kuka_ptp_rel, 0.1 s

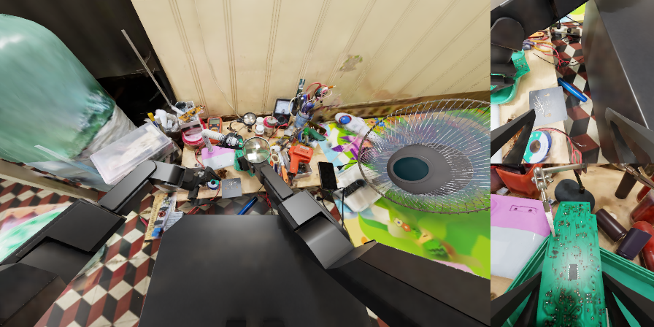R joints -17 -4 29 -59 -4 -2 29, 605 21 33, 67 31 -68, 43 -90 1, 72. L joints 11 -38 -30 91 21 -70 -21, 390 138 131, -7 -76 -65, -100 8 1, 92. Torso joints 327. Base. Camera 217 23 646, 50 0 -87, 0 -100 0

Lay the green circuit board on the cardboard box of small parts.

R: PTP_REL {A1 -0.20, A2 0.30, A3 0.94, A4 0.21, A5 -1.14, A6 -0.98, A7 -0.35}
R: GRIP(60.8)
L: GRIP(91.9)
